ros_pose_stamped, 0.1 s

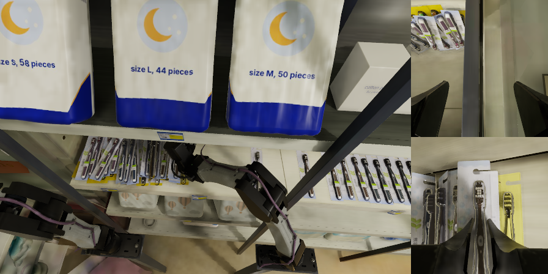R 380 113 76, 86 20 -46, 2 -93 -36, 16. L 108 590 213, 48 0 -87, 0 100 0, 87. Camera -110 -17 912, 55 3 -84, 7 -100 2
right_pose: {position: {x: 0.3800, y: 0.1133, z: 0.0759}, orientation: {x: -0.851, y: 0.081, z: -0.491, w: 0.165}}
right_gripper: {position: 0.0155}
left_pose: {position: {x: 0.1076, y: 0.5896, z: 0.2134}, orientation: {x: 0.001, y: 0.968, z: -0.001, w: 0.250}}
left_gripper: {position: 0.0869}

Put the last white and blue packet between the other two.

right_pose: {position: {x: 0.3797, y: 0.1120, z: 0.0764}, orientation: {x: -0.851, y: 0.079, z: -0.492, w: 0.162}}
right_gripper: {position: 0.0000}
left_pose: {position: {x: 0.1077, y: 0.5894, z: 0.2137}, orientation: {x: 0.001, y: 0.968, z: -0.001, w: 0.251}}
left_gripper: {position: 0.0870}
